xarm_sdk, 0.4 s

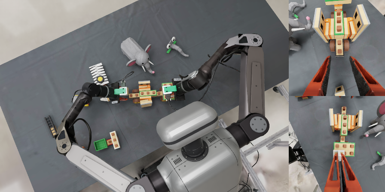R 296 -102 196, 18 34 -92, 92 -39 4, 5. L 428 108 102, -26 -57 -78, -89 45 -4, 44. Camera 151 139 1281, 18 -10 -98, -49 -87 0
right.set_servo_cartesian([295.9, -101.7, 196.2, 177.5, -22.4, 68.2])
right.set_gripper_position(46)
left.set_servo_cartesian([428.1, 108.3, 102.3, -177.1, -38.9, -118.7])
left.set_gripper_position(379)

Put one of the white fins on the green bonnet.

right.set_servo_cartesian([293.7, -106.9, 185.0, 179.6, -21.4, 66.0])
right.set_gripper_position(0)
left.set_servo_cartesian([428.1, 108.3, 102.2, -177.2, -38.9, -118.6])
left.set_gripper_position(393)
